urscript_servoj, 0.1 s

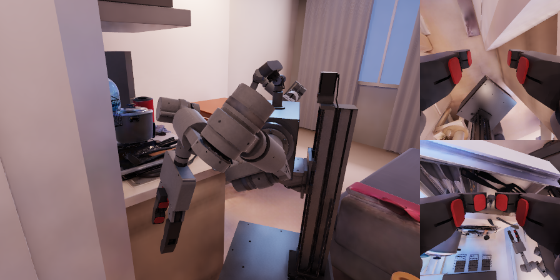R joints 29 -7 6 -90 -53 -108 -57, 388 -507 203, 25 60 -77, -93 38 0, 2. L joints 117 -37 35 116 -116 -85 83, 393 439 151, 28 2 -96, 63 -76 17, 106. Torso joints 395. Base. Head -13 40. Camera 8 1059 753, 30 -89 -34, -95 -32 0
servoj([0.5094, -0.1231, 0.1079, -1.5712, -0.9288, -1.8856, -1.0029]) # right
rq_move(249) # right
servoj([2.0336, -0.6520, 0.6040, 2.0322, -2.0219, -1.4775, 1.4486]) # left
rq_move(0) # left
set_torso([0.395])
set_base([0.000, 0.000, 0.0000])
set_head([-0.2201, 0.6995])

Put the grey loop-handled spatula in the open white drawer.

servoj([0.4826, -0.1618, 0.0176, -1.6614, -0.8979, -1.7386, -1.0249]) # right
rq_move(255) # right
set_base([0.000, 0.000, 0.0003])
set_head([-0.2190, 0.6984])
